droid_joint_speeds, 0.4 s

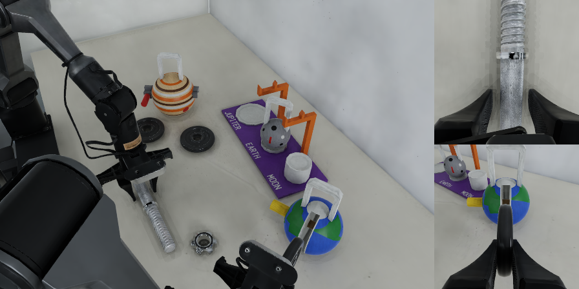R joints -45 101 -34 -91 -59 34, 330 -365 114, 76 42 -49, 48 -88 -1, 15. L joints -58 114 -64 -8 36 37, 192 -30 22, 2 -18 -98, -100 -3 -1, 43. Camera 126 -558 669, 31 64 -71, 89 -45 -1

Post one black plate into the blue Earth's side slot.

[0.00, 0.00, 0.00, 0.00, 0.00, 0.00, 1.00, 0.00, -0.22, -0.06, 0.08, 0.14, -0.16, 0.56]
